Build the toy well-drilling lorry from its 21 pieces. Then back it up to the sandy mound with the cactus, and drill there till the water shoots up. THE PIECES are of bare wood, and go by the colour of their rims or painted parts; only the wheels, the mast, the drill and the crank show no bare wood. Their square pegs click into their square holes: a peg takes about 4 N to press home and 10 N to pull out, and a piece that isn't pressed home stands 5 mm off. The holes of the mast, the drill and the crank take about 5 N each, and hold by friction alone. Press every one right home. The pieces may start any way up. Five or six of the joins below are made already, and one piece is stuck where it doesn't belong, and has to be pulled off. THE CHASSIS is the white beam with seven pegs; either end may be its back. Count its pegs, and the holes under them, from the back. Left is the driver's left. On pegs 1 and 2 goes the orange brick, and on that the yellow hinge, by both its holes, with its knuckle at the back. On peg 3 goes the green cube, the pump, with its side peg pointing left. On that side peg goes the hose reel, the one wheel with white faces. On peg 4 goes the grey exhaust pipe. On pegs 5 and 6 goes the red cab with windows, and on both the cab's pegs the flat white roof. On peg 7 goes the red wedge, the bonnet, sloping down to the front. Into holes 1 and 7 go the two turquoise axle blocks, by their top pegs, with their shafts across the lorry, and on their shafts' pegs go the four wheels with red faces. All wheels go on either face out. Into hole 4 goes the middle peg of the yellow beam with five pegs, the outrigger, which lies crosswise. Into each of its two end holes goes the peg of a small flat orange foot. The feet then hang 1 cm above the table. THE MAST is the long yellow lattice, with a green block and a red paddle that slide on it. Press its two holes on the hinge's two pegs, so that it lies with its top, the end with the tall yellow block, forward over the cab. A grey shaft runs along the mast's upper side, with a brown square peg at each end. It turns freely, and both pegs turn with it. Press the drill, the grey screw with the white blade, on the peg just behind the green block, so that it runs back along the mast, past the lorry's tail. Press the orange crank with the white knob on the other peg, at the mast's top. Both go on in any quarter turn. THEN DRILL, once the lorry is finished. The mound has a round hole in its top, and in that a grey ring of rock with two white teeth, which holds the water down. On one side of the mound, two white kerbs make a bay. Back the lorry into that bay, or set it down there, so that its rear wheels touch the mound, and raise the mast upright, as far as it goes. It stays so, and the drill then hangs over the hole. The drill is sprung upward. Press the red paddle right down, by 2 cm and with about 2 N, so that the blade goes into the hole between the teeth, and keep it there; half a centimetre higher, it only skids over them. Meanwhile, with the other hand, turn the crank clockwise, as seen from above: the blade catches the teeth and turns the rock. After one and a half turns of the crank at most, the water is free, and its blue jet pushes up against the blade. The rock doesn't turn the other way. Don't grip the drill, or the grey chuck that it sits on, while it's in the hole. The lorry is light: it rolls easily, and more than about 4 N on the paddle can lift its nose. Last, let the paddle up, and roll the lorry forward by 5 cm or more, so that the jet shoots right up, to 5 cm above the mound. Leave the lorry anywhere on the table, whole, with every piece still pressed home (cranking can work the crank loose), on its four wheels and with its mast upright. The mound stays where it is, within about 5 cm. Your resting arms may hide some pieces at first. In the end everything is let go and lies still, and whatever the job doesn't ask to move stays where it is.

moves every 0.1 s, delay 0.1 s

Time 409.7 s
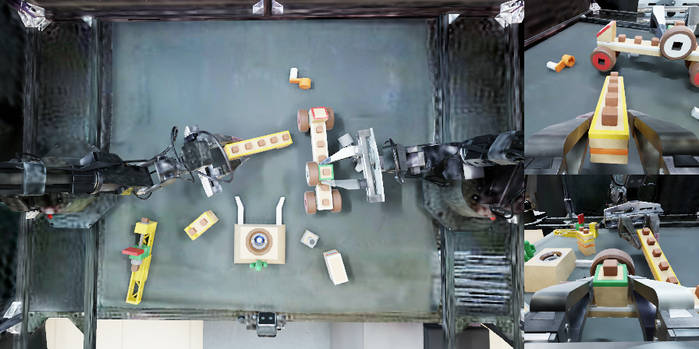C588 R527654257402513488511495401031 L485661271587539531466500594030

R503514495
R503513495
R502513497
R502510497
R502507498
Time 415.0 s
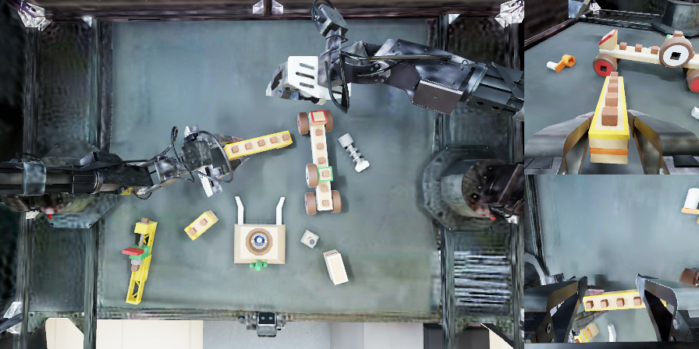C588 R504639293441580505419441500051 L485661271587539531466500594030

R526533456475487473500
R534533457476486471500
R540525460477486471500
R543519462477486471500
R539511469480488474500
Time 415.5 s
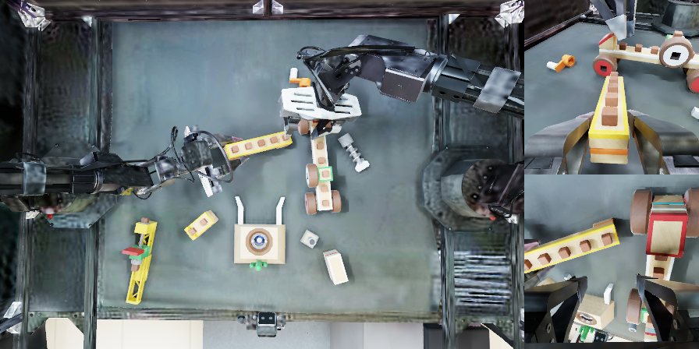C588 R517650274477590464403476501051 L485661271587539531466500594030

R535506475482490477500
R521512483489493485500
R509520489495497492500
R502517494499499497500
R502511494499498498500
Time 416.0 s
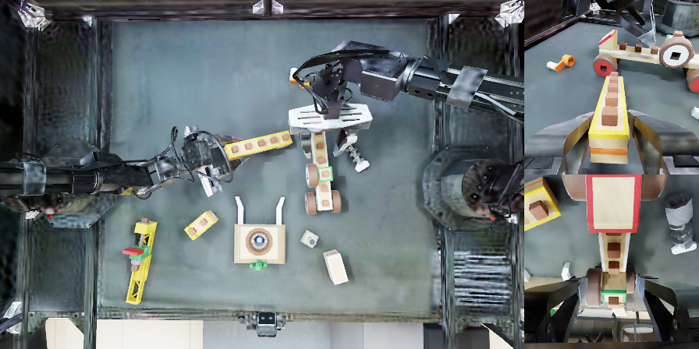C588 R527655266501585447400498494051 L485661271587539531466500594030

R503507496499498498500
R503506497499498497500
R503505497498498498500
R503504496498498498500
R503504497
R503504497
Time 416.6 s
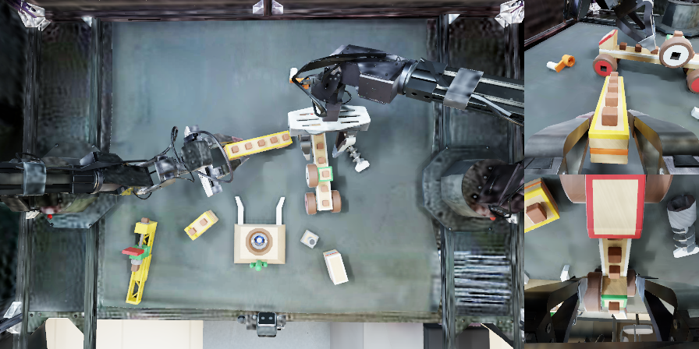C588 R526656266501585447400498494051 L485661271587539531466500594030

R502504497
R502504497
R503505497
R503504497499499497500
R503505497
R502504497
R503504497
R502504496
R502504497
R502504497
R502504497
R502504497
R503509495499499498500
R503514494498499497500
R504517492498498497500
R505519491498498497500
R505519490498498497500
